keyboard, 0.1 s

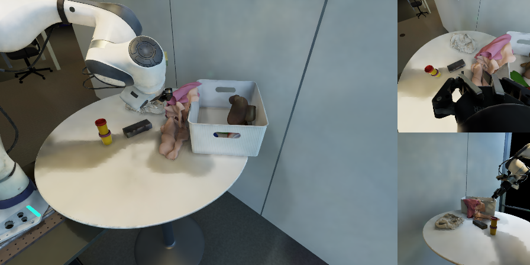R -173 393 686, -17 73 66, 98 5 20, 62. Camera 612, 0 62 79, 100 0 0

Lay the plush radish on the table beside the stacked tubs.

> d11 w1 k1 e1
